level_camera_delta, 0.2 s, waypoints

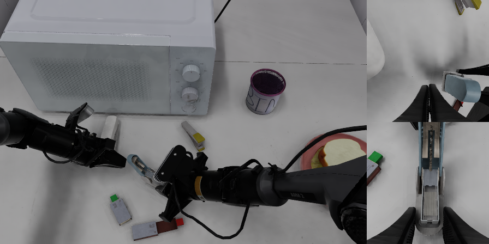R -26 670 284, -59 74 33, 49 1 87, 27. L -130 651 330, 76 65 1, 64 -75 -17, 0. Camera 708, 2 83 56, 100 -2 0

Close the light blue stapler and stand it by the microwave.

R499498501500500500487 L503500502500500499500
